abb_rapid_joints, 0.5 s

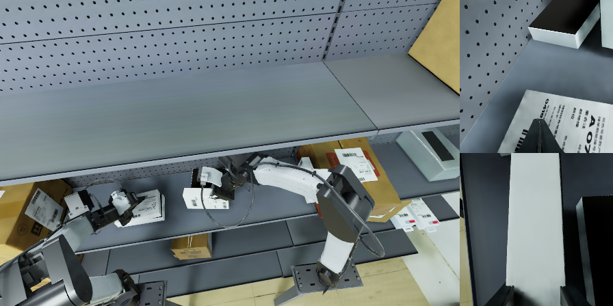R joints 42 103 74 -31 -24 -33, 277 35 115, 7 61 -79, 99 -13 -2, 27. L joints 27 77 30 -12 60 78, 290 291 101, 61 -66 -43, -79 -51 -34, 0. Camera -96 -7 807, 62 -4 -78, -10 -99 -2
T_ROB_R: MoveAbsJ [42.1,102.8,74.1,-31.0,-24.0,-33.0], vmax, fine, tool0;
T_ROB_R: g_MoveTo 27.2;
T_ROB_L: MoveAbsJ [26.5,77.1,29.6,-11.9,60.5,77.8], vmax, fine, tool0;
T_ROB_L: g_MoveTo 0.0;

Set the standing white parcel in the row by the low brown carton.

T_ROB_R: MoveAbsJ [37.7,87.7,61.6,-28.9,-15.3,-22.7], vmax, fine, tool0;
T_ROB_R: g_MoveTo 0.0;
T_ROB_L: MoveAbsJ [36.9,83.4,38.6,-29.1,61.3,75.6], vmax, fine, tool0;
